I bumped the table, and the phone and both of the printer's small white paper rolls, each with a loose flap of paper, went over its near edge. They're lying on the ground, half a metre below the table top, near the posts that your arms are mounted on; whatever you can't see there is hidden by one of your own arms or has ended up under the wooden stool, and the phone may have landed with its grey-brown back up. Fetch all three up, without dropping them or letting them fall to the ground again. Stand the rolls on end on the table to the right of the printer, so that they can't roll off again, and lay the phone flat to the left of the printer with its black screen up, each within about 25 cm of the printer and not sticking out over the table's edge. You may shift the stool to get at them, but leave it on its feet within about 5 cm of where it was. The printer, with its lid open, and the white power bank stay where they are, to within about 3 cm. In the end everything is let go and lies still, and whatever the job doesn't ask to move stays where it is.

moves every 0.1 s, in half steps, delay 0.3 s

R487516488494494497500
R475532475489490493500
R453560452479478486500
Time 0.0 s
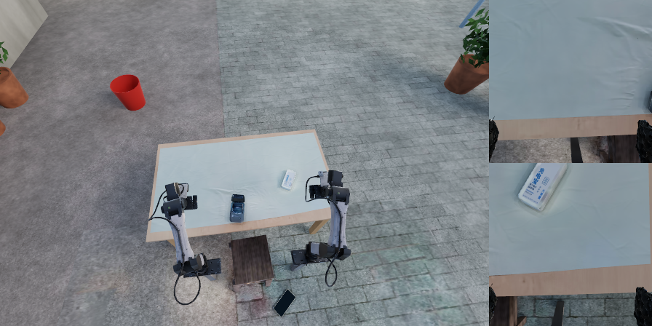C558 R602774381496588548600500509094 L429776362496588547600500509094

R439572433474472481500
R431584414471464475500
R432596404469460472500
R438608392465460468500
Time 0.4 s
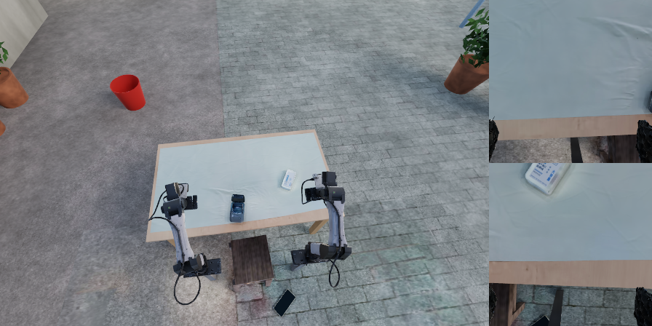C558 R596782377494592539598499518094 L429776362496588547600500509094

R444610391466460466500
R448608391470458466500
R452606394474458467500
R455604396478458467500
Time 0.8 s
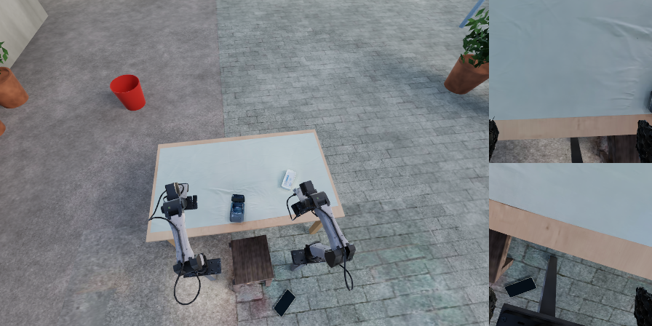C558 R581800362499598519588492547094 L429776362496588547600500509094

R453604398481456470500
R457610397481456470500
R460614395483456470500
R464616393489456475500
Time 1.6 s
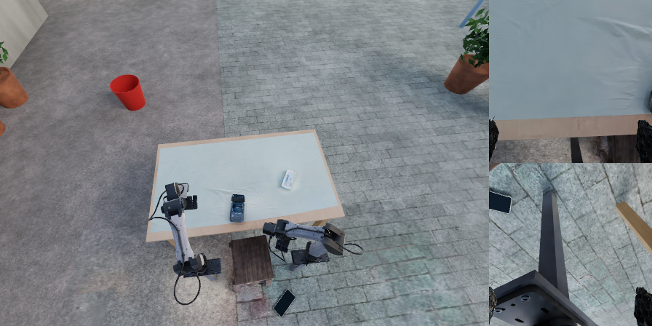C558 R564838325529596503535486592094 L429776362496588547600500509094

R487630386491460495500
R499630381488460499500
R508628378488464501500
R520628377486466502500
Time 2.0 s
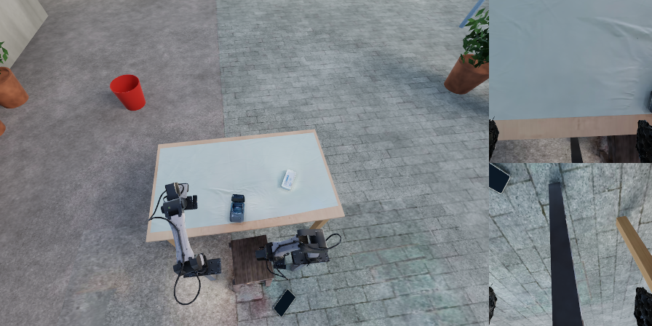C558 R560859308536593511504487599094 L429776362496588547600500509094

R526626376485466504500
R524628378483466508500
R516630375480466514500
R510634376476466517500
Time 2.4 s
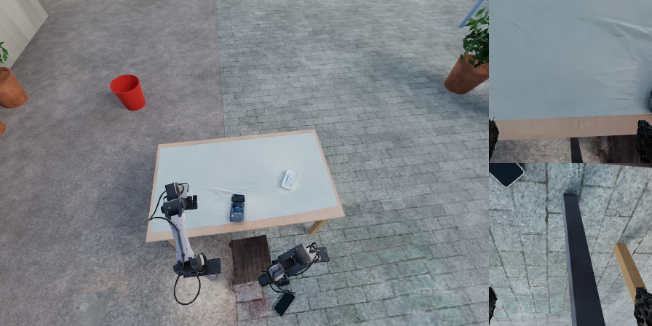C558 R563880289533593517476491597094 L429776362496588547600500509094

R509636380476464519500
R511640385475464523500
R511642388475462525500
R515640405475466523500
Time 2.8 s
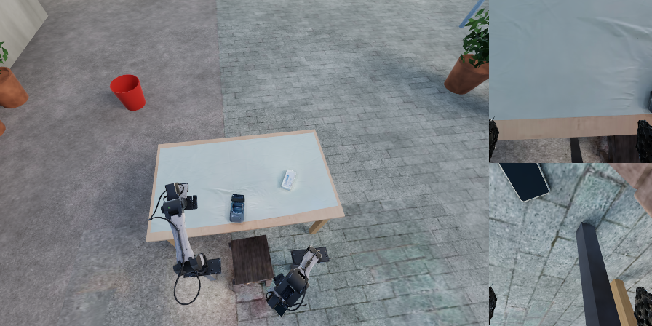C558 R566902271522596518452495588094 L429776362496588547600500509094

R515634421477470522500
R508616449484480518500
R506600466488486515500
R500572486495494511500
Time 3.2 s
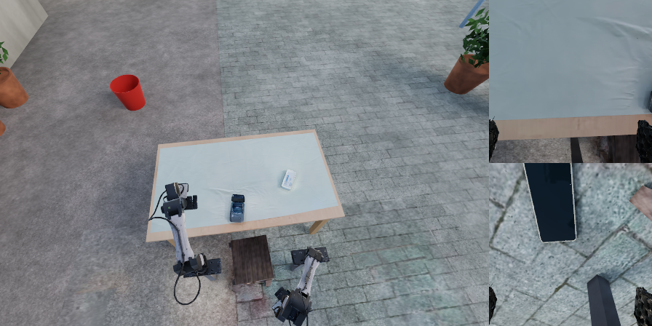C558 R570925254509599508433500575094 L429776362496588547600500509094

R498552498499498508500
R499528506
R499516510
R502510514506500503500
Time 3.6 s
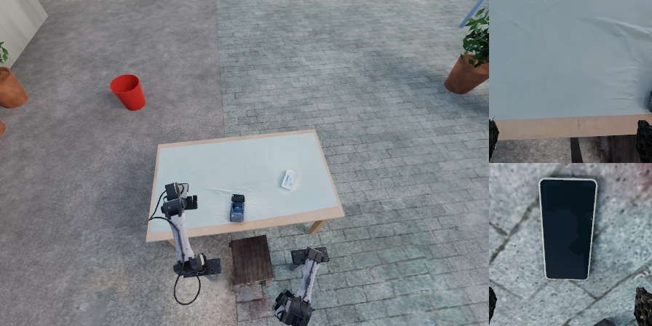C558 R572940248503600501427501569094 L429776362496588547600500509094

R502510516506500501500
R504510519508500501500
R506510519508500501500
R506508519508500501500
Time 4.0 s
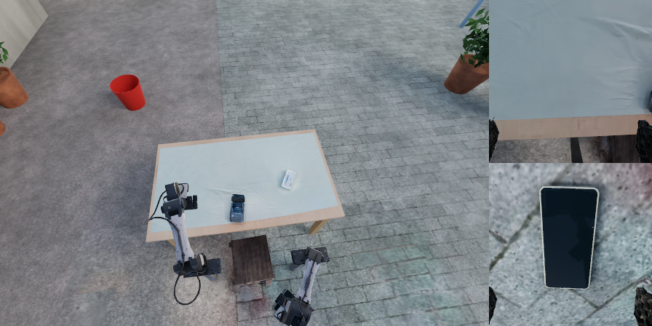C558 R571942247501600499427501568094 L429776362496588547600500509094

R506506517506502499500
R505502513
R503500510
R501500508
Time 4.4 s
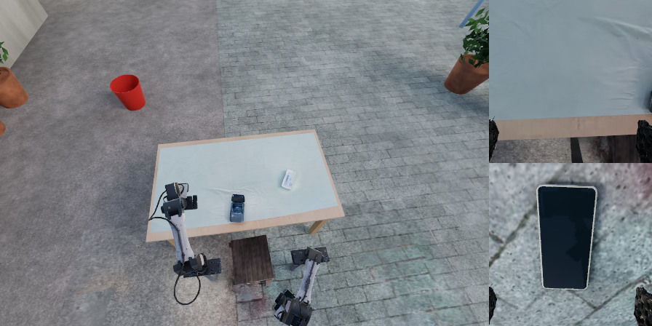C558 R571943247500600500427500568094 L429776362496588547600500509094

R501500506
R500500504
hold
hold
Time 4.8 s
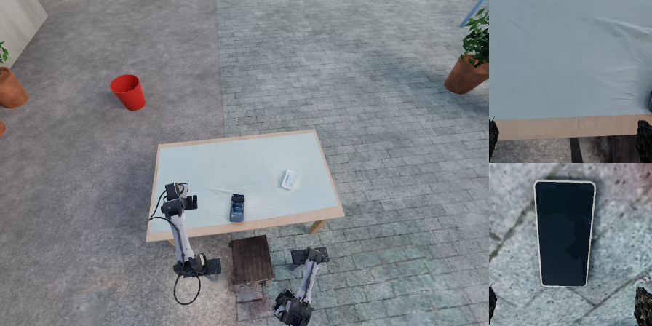C558 R571943248501600501427499568094 L429776362496588547600500509094

hold
hold
R504524498
R508546501
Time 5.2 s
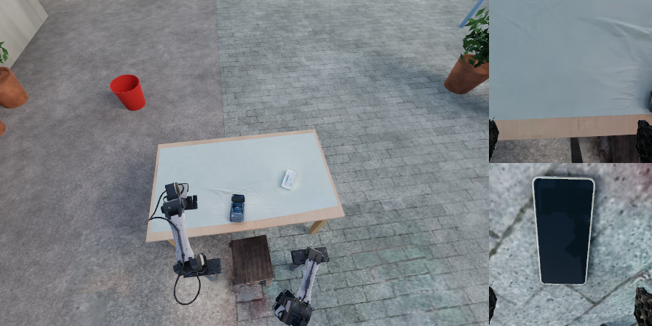C558 R572943249501600502427499569094 L429776362496588547600500509094

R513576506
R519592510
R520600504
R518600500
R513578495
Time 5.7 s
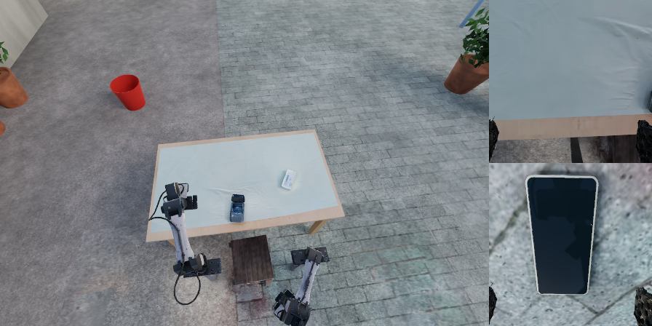C558 R572952250501600503428499569094 L429776362496588547600500509094

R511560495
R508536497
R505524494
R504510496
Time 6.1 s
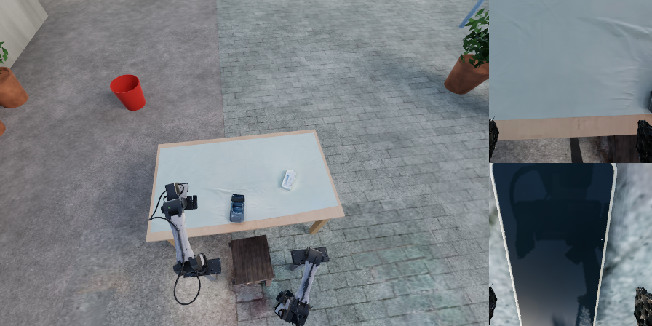C558 R575968251501600502428499569094 L429776362496588547600500509094

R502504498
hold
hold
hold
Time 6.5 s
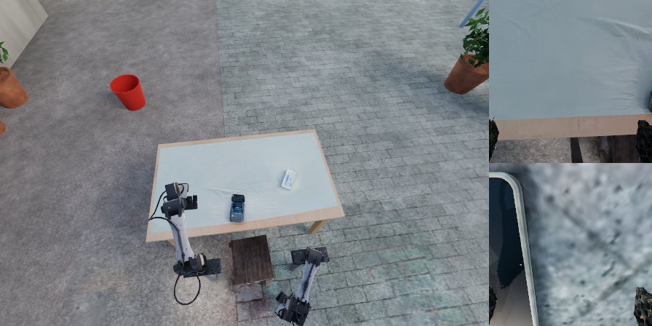C558 R576972251501600502428499569094 L429776362496588547600500509094

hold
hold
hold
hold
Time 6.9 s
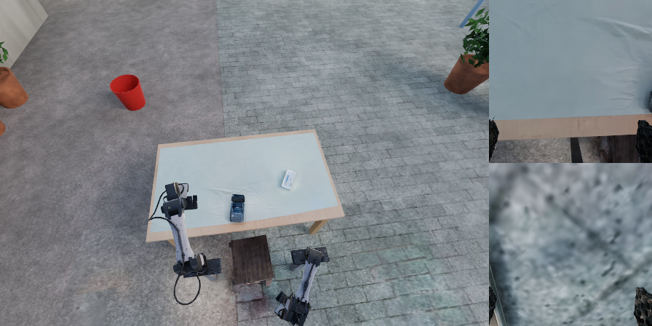C558 R576972251501600502428499569094 L429776362496588547600500509094

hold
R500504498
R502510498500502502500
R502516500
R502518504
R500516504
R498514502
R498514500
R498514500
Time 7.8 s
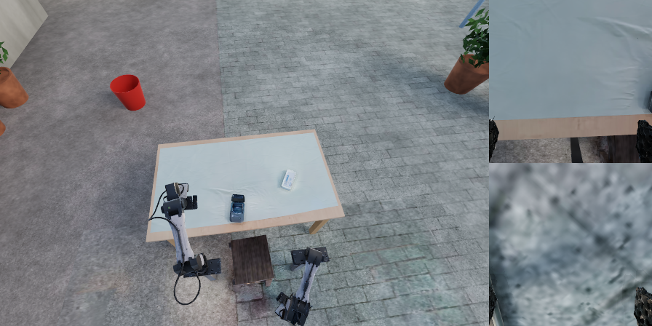C558 R576975250500600502428499569094 L429776362496588547600500509094

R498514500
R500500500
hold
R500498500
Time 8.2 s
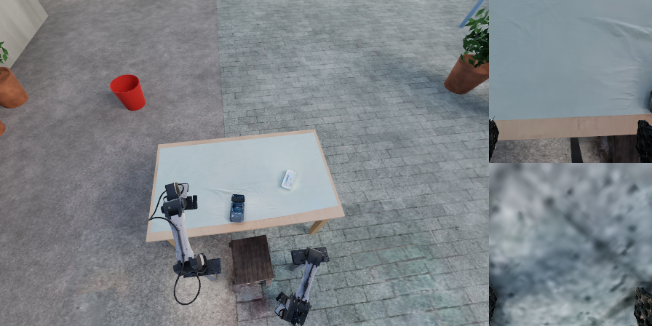C558 R576977251500600502428499569094 L429776362496588547600500509094

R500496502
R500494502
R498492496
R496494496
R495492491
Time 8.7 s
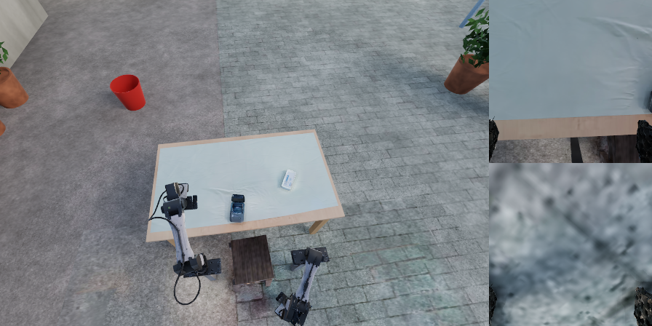C558 R576977251500600503428498569094 L429776362496588547600500509094

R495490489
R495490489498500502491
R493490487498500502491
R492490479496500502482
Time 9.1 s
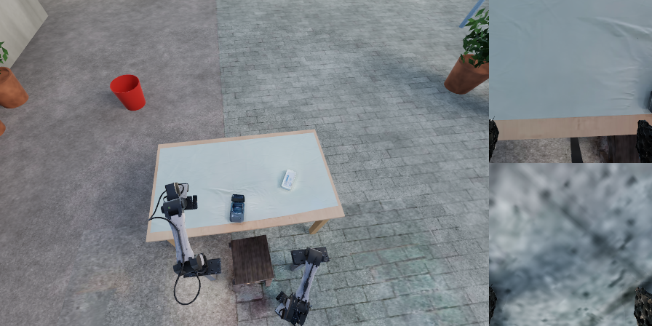C558 R577977252500600503428498570094 L429776362496588547600500509094

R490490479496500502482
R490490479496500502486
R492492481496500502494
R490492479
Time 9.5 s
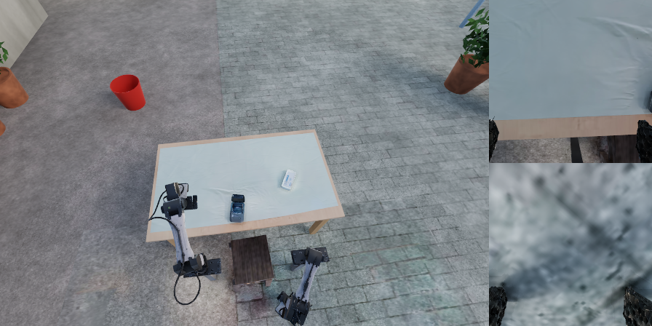C558 R577977253501600504428498570076 L429776362496588547600500509094

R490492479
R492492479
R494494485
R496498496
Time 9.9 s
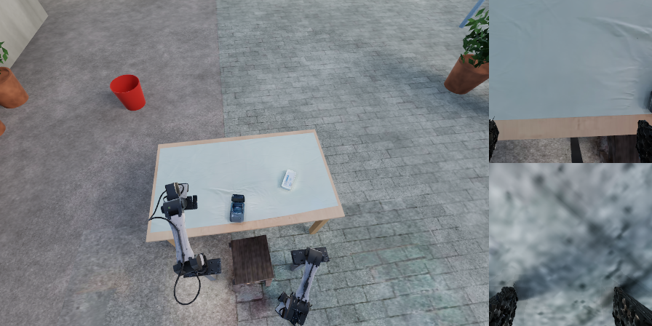C558 R577976253501600504428498570066 L429776362496588547600500509094

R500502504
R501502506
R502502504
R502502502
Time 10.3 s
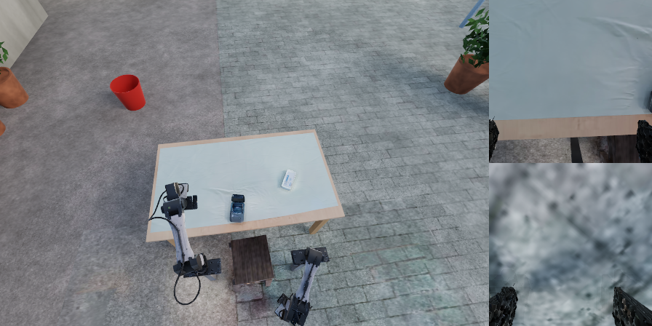C558 R576975250500600502428499570066 L429776362496588547600500509094

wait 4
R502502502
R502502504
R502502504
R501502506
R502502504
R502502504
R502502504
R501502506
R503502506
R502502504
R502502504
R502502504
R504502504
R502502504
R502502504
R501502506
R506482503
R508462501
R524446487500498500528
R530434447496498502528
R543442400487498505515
